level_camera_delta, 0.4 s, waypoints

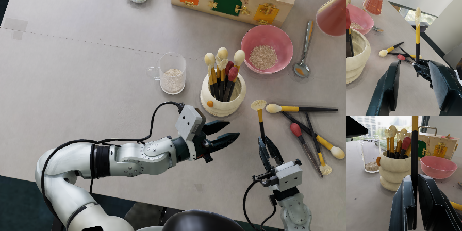R 201 788 147, -35 0 94, 94 -5 35, 6. L 117 736 161, 91 18 38, 42 -54 -73, 35. Camera 908, 0 97 25, 100 0 0

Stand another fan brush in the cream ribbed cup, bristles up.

R488499499503496502494 L513491507500501491499
